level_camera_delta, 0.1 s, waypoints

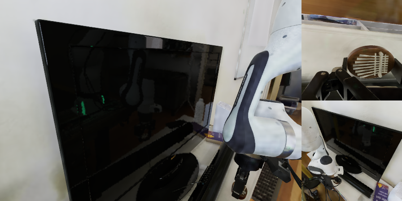R 324 472 411, -7 100 -1, -63 -5 -77, 70. Camera 524, 0 31 95, 100 -1 0

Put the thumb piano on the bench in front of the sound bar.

R495533510503499502460
